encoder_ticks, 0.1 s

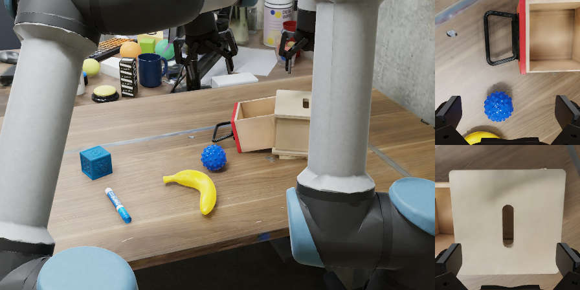R joints -204 -74 94 -110 -90 4, 590 -367 207, 0 0 -100, -47 -88 0, 85. L joints -217 -52 63 -103 -102 -8, 653 -140 208, -9 -20 -98, -47 -85 21, 85. Camera -551 289 714, 82 -30 -48, -35 -94 0
-274,1205,3119,793,1023,2093,85,-419,1452,2767,871,885,1952,85

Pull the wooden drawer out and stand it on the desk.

-274,1205,3119,793,1023,2093,85,-440,1552,2686,849,867,1913,85
